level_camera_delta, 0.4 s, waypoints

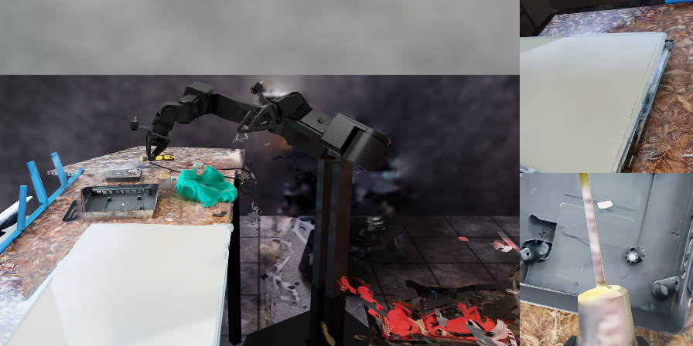R -380 537 1636, -39 91 -14, -33 0 94, 26. L -40 378 1419, -81 36 -47, -37 31 88, 99. Base. Camera 709, 0 34 94, 100 0 0

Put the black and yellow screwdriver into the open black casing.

R500500500500500500474 L500500500 B520499508
